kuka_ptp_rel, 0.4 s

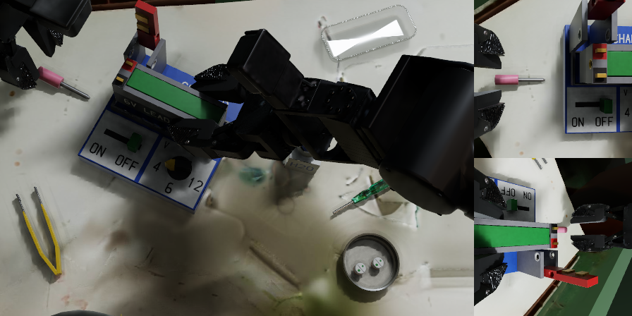R joints -45 -45 67 -108 -48 35 9, 452 0 89, 34 69 -64, 90 -44 0, 40. L joints -81 33 -103 -65 9 4 -66, 527 189 56, -6 -15 -99, -90 44 -1, 28. Camera 139 7 857, 31 -8 -95, -2 -100 8

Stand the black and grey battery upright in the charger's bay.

R: PTP_REL {A1 0.46, A2 0.57, A3 0.58, A4 1.42, A5 0.95, A6 -1.27, A7 0.34}
R: GRIP(27.5)
L: GRIP(27.8)
